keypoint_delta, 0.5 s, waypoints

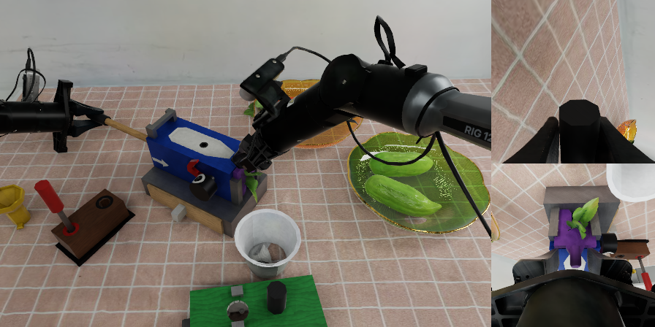R -9 392 412, -56 76 33, -52 -1 -85, 38. L -333 459 602, 59 49 64, 26 -87 43, 20. Camera 529, -2 71 70, 100 3 0

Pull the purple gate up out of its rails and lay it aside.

R496499499501498507497499500 L500501500495516491505482508
